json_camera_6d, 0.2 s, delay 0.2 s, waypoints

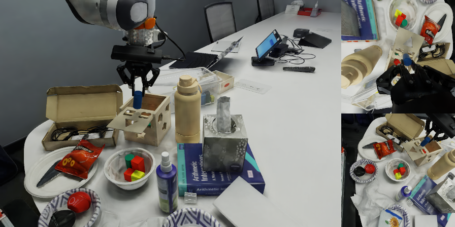R -107 -70 779, -8 83 55, -100 -9 0, 30. Camera 558, -4 -85 -53
{"arm": {"position": [-0.107, -0.070, 0.779], "rotation": [-0.050, 0.547, -0.836, -0.996, -0.093, -0.001], "gripper": 0.030}}

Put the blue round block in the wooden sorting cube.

{"arm": {"position": [-0.094, -0.092, 0.807], "rotation": [-0.262, 0.514, -0.817, -0.959, -0.232, 0.161], "gripper": 0.000}}
